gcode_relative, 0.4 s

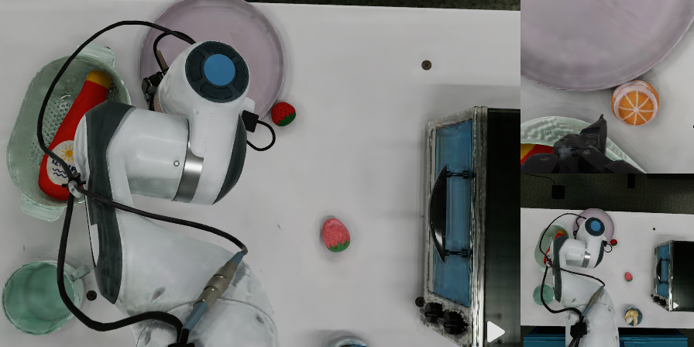R 615 171 99, -6 26 -96, -87 -49 -8, 70. Camera 503 21 1061, 4 -2 -100, 2 -100 2

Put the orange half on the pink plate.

G91 G1 X-0.4 Y14.5 Z-45.9 A0.1 B-0.1 C1.4 S69.9
